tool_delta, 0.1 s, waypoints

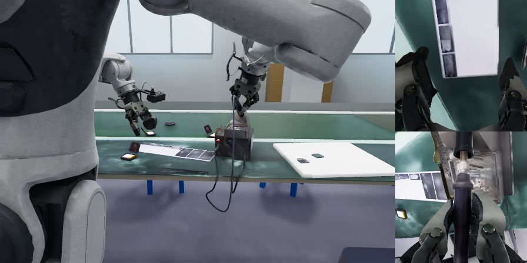R 135 182 839, -17 89 43, 83 37 -42, 19. L -194 282 928, 41 89 -19, -42 0 -91, 75. Camera 348, 0 29 96, 100 0 0

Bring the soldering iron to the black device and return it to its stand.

R475501475501501500481 L500500500500500500501
